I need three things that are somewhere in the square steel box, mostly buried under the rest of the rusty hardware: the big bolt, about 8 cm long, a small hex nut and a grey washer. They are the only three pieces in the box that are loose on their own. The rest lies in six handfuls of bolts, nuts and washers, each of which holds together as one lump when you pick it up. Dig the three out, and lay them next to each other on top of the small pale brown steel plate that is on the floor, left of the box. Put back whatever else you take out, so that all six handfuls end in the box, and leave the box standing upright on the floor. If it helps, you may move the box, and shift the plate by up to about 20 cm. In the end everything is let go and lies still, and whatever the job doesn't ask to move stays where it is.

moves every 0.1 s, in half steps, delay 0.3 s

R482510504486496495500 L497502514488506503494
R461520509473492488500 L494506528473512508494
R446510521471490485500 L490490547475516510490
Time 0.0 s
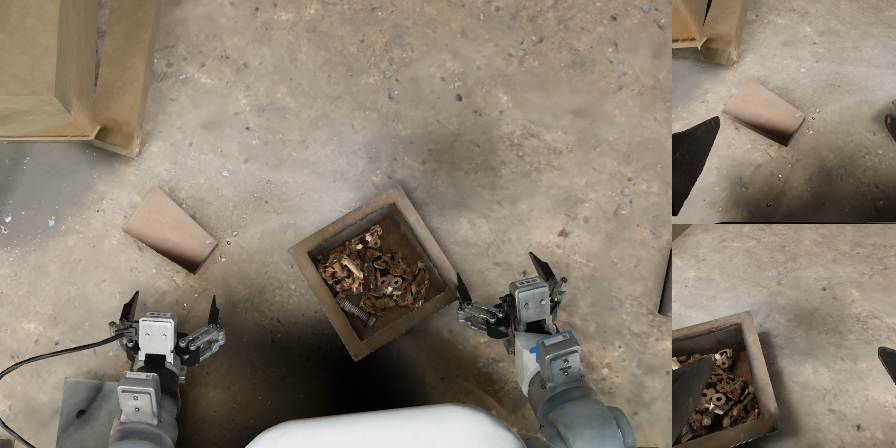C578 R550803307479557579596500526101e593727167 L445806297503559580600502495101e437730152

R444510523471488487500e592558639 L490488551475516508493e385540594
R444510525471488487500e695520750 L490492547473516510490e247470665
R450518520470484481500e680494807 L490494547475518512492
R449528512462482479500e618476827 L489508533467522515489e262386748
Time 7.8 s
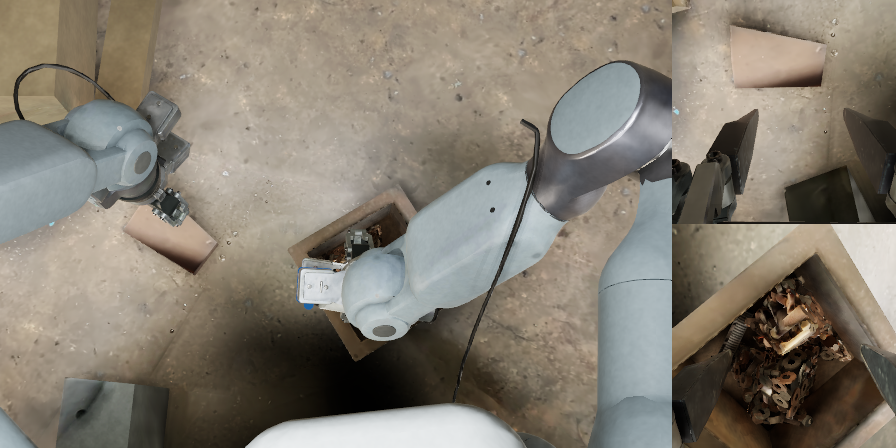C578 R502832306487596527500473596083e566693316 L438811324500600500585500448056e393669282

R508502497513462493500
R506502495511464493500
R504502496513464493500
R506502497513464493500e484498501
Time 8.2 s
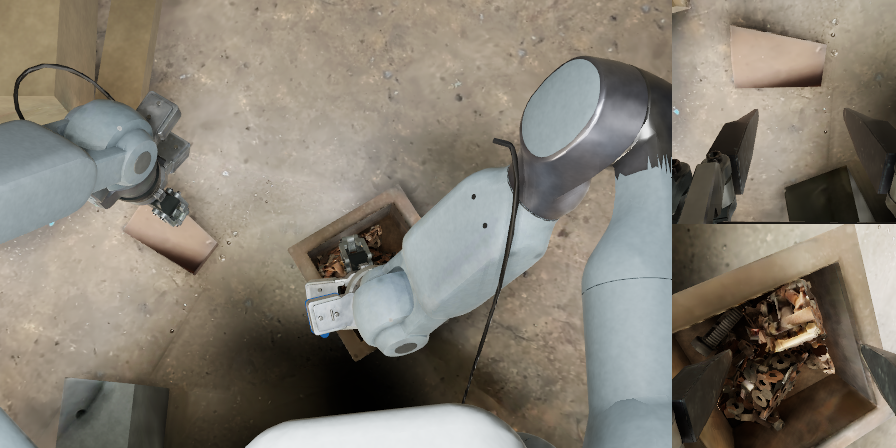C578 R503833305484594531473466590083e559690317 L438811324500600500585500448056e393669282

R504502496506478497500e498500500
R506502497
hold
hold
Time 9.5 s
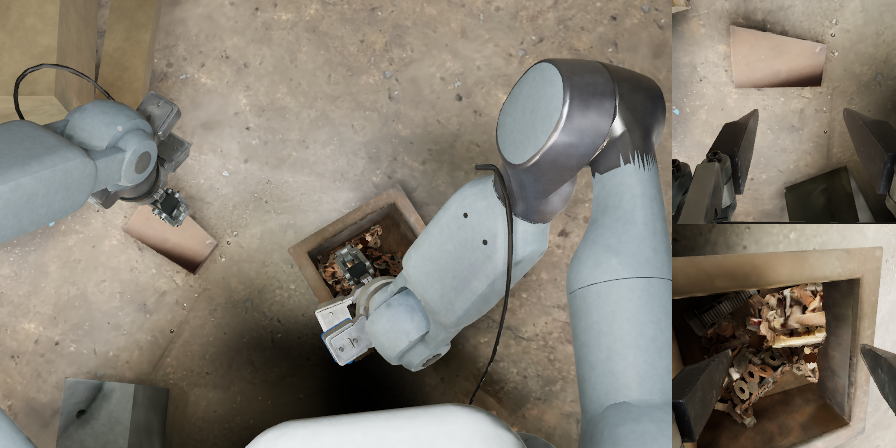C578 R504834304480592533453461579082e555689317 L438811324500600500585500448056e393669282

R496516504e512522497
R496510502e516518497
R500510504
R496512504
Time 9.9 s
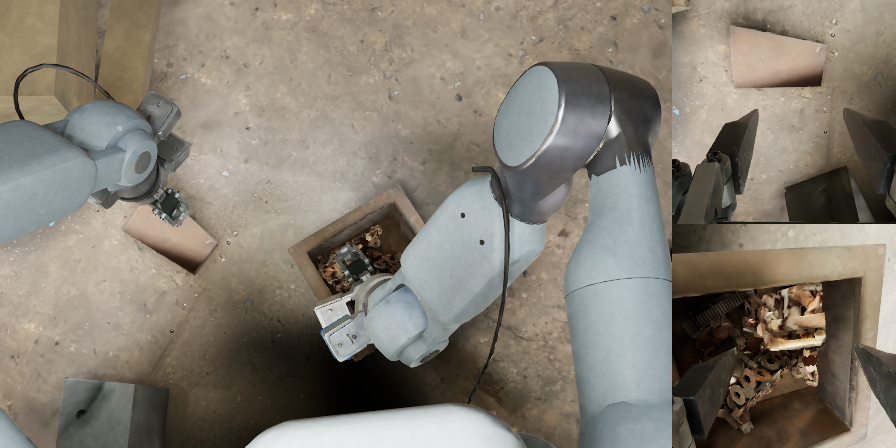C578 R503836305480592533452461579077e554691316 L438811324500600500585500448056e393669282

R496516504
R496516502
R498516504
R498516504e508520497
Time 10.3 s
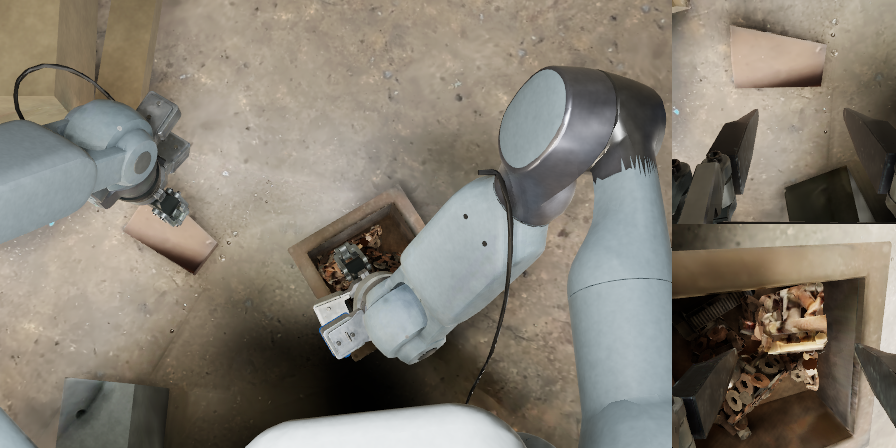C578 R503838306480592534453461579077e556693316 L438811324500600500585500448056e393669282

R496512502e512518497
R498512502
R495512506
R497514506
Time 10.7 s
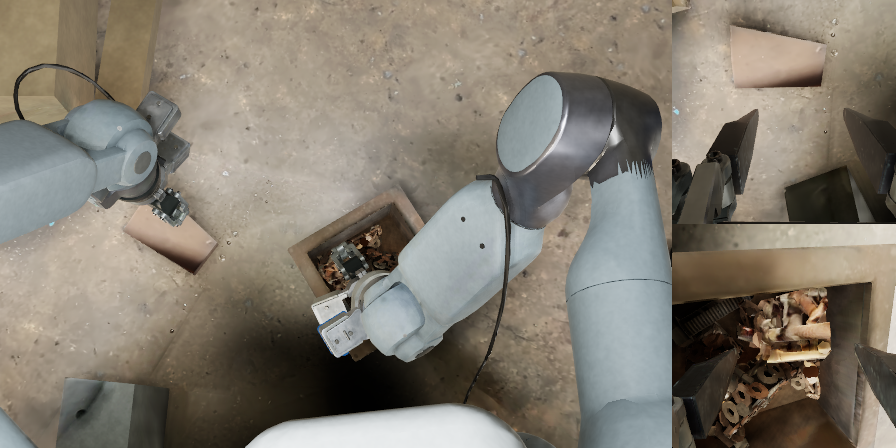C578 R502841307480592533452461579077e556696316 L438811324500600500585500448056e393669282

R496514504
R496516502
R496516502e506520495
R498512502e510518495
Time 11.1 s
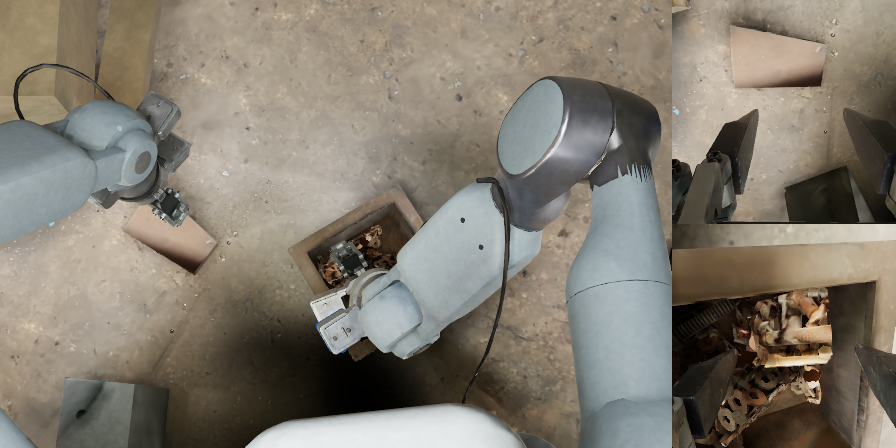C578 R502843308480592534453461579077e557698315 L438811324500600500585500448056e393669282

R500512504
R497512506
R496514504
R494516501
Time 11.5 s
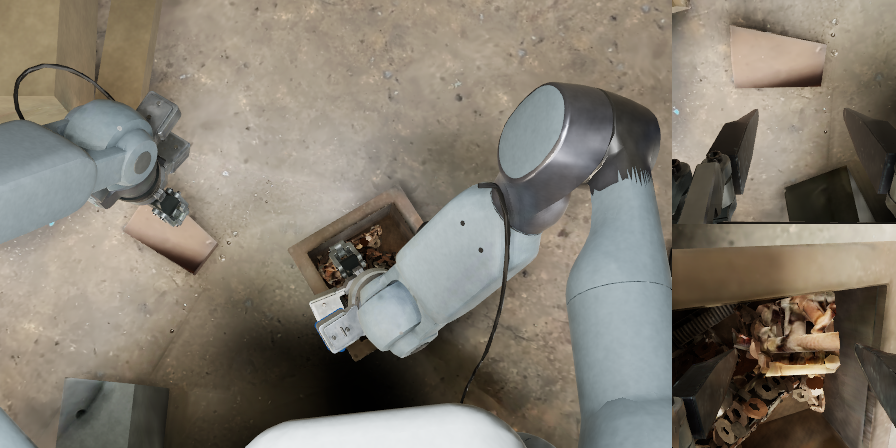C578 R501846309480592533452461579077e557700314 L438811324500600500585500448056e393669282

R496516502
R498516504e508520495
R498510502e512516495
R500506502500502500460
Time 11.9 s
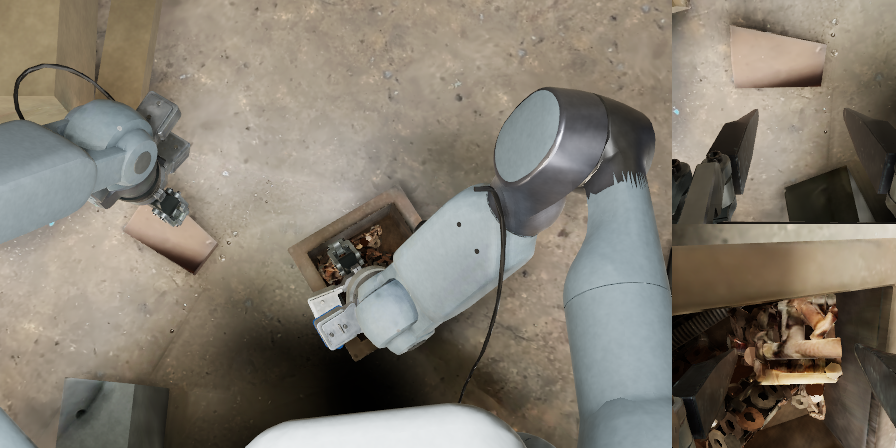C578 R500848310480592533453461579077e557702314 L438811324500600500585500448056e393669282

R498502502500500500460
R497500506502500500460
R500502504502500500460
R500502504502500500460
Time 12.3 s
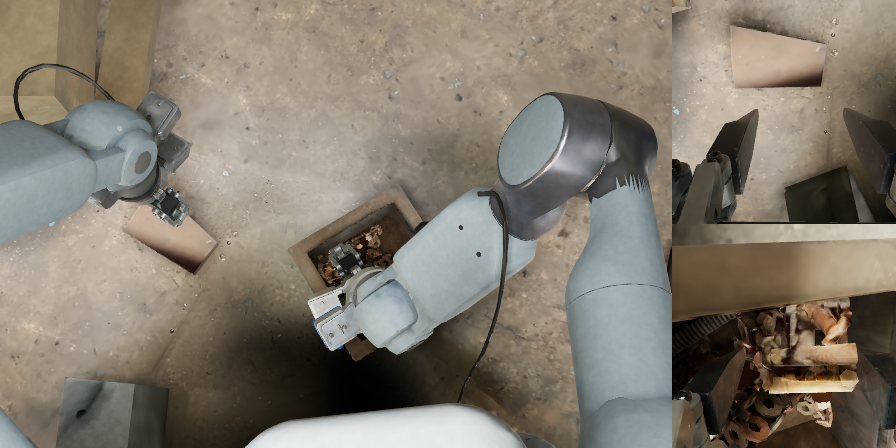C578 R500849309480592533452461579056e558704313 L438811324500600500585500448056e393669282

R500500500500500500460
hold
hold
hold
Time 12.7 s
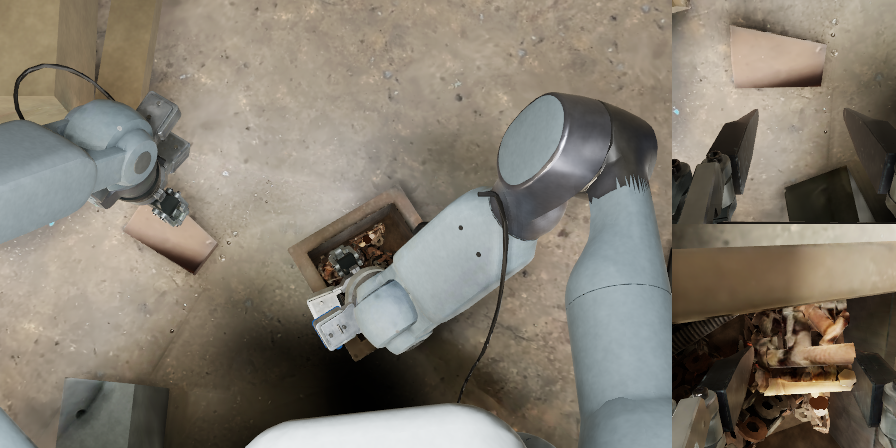C578 R500849309480592533452461579056e558704313 L438811324500600500585500448056e393669282

R505484494
R511466489
R513448487
R509440487
R512418483
R516400479
R527398486500502502490
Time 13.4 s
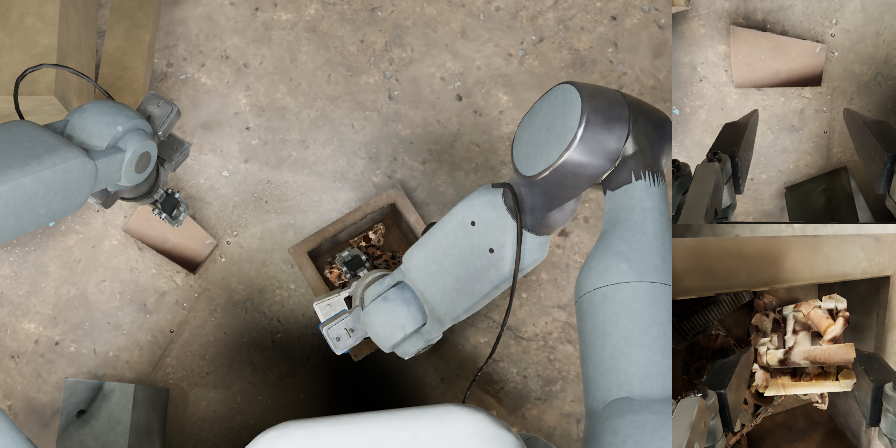C578 R503843307480592533452462579056e561699315 L438811324500600500585500448056e393669282

R537404493500506502490
R553444513500514500490e522430502
R556478527500518502490e508450501
R563496540502520500490
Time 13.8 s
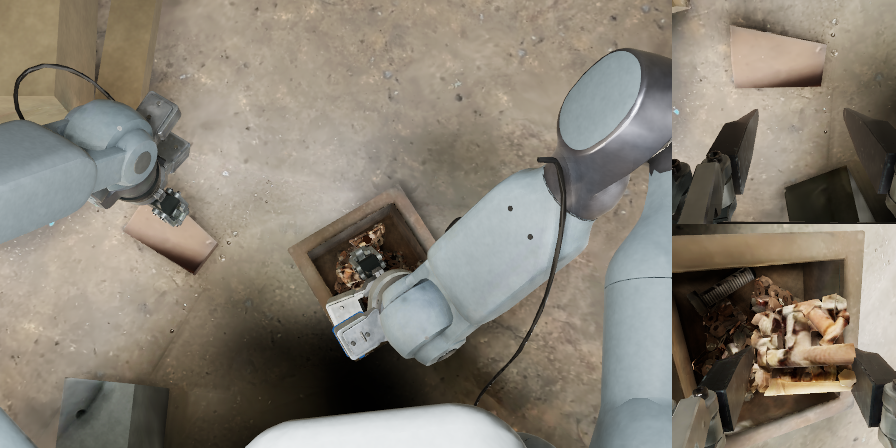C578 R510822305481592534454462580056e570685316 L438811324500600500585500448056e393669282

R542498528502514498490
R538498527502512500490e496476500
R549498534502516500490e498468500
R566500546502520498490
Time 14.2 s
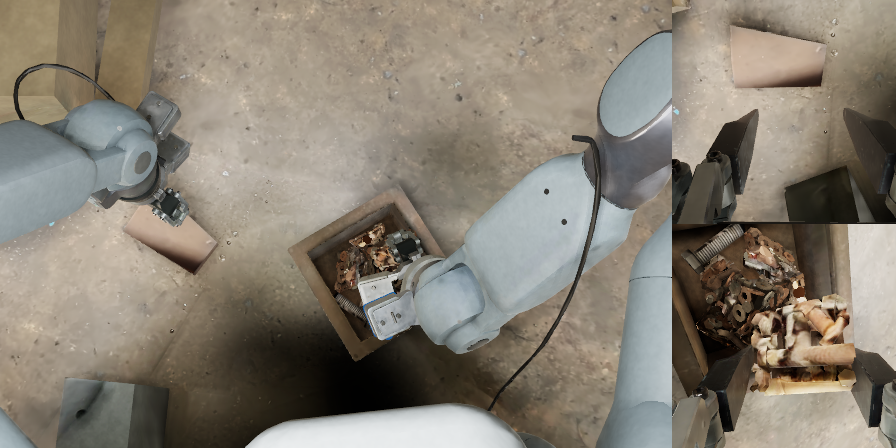C578 R521820310486592536465462585056e575676316 L438811324500600500585500448056e393669282

R542500530502514500490
R542498530502514500490
R549500534500518500490e506476497
R566500546500522498490e508472497
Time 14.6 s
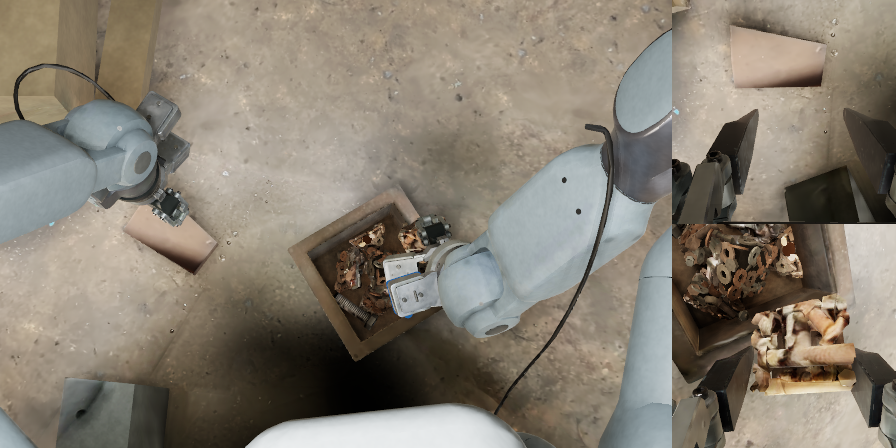C578 R530821315489592537474461589056e577673315 L438811324500600500585500448056e393669282

R539498534502510500490
R540508530502514500490
R550520530500522500490
R557526537502526500490e516514495
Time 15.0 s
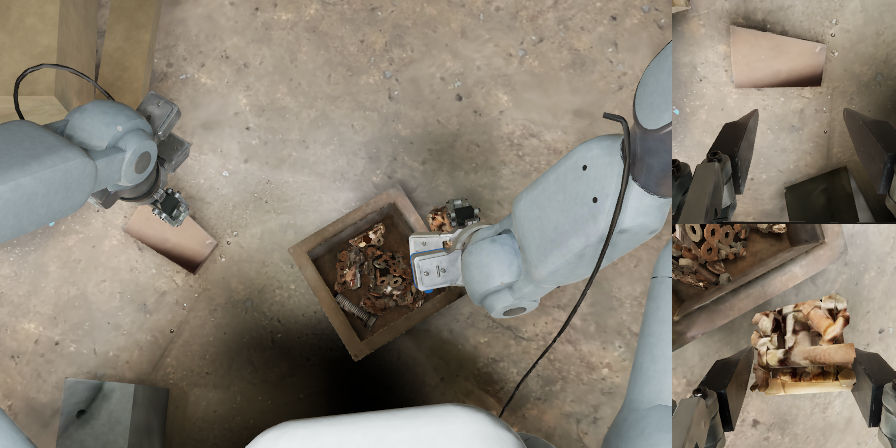C578 R541821322494592538485461591056e581670314 L438811324500600500585500448056e393669282

R540542528502514500490e502530502
R526560520
R517556512
R511556507
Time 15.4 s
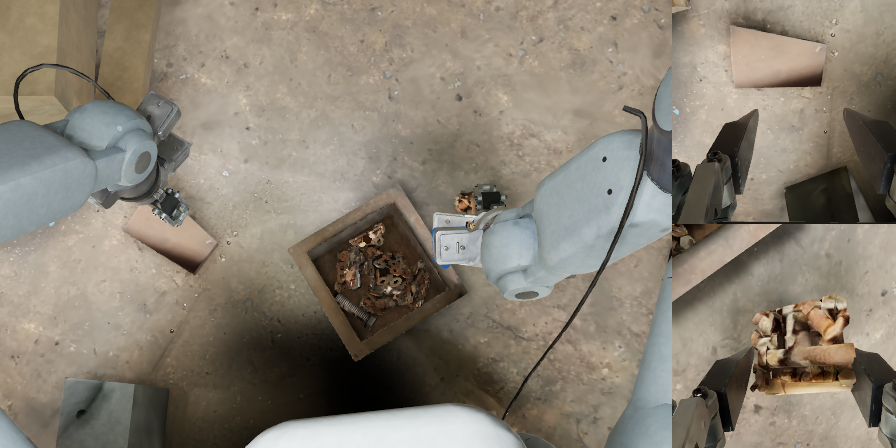C578 R551827328499592539498461592056e584674314 L438811324500600500585500448056e393669282

R502558504
R498556502
R495534506
R495526506e505528494
